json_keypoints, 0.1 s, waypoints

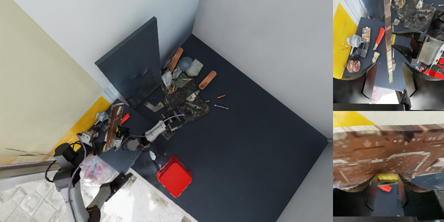R 235 -6 579, 97 26 -1, 23 -83 51, 42. L 221 87 695, 29 -76 -58, -92 -39 5, 57. Camera -83 -146 1524, 19 -19 -96, -70 -71 0
{"right": {"points": [118.6, -36.6, 580.5, 227.6, 19.9, 563.0, 241.7, -31.8, 594.5]}, "left": {"points": [185.9, 178.8, 763.7, 185.3, 72.1, 696.5, 256.3, 102.1, 692.6]}}

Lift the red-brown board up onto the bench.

{"right": {"points": [115.7, -38.3, 579.8, 231.0, -4.3, 572.5, 234.8, -20.8, 583.1]}, "left": {"points": [185.2, 178.3, 763.8, 184.9, 71.4, 696.7, 256.6, 101.8, 693.2]}}
